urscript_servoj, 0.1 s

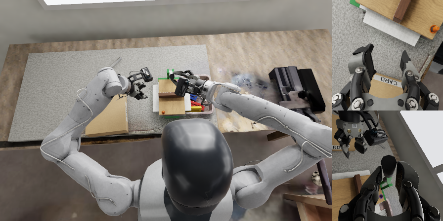R joints -119 46 141 -116 -4 -1 1, 464 6 321, 55 81 -20, 74 -35 58, 24. L joints -15 -37 -8 -94 -11 -26 -72, 473 158 154, 19 -46 -87, -92 -40 1, 46. Camera 57 57 1015, 34 -1 -94, -6 -100 -1
servoj([-2.0730, 0.7967, 2.4681, -2.0211, -0.0649, -0.0191, 0.0226]) # right
rq_move(203) # right
servoj([-0.2617, -0.6460, -0.1312, -1.6334, -0.1913, -0.4483, -1.2559]) # left
rq_move(159) # left

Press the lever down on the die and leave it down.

servoj([-2.0431, 0.7519, 2.3958, -2.1468, -0.2904, 0.0283, -0.0189]) # right
rq_move(205) # right
servoj([-0.3207, -0.6427, -0.0634, -1.6343, -0.2037, -0.4534, -1.2270]) # left
rq_move(158) # left
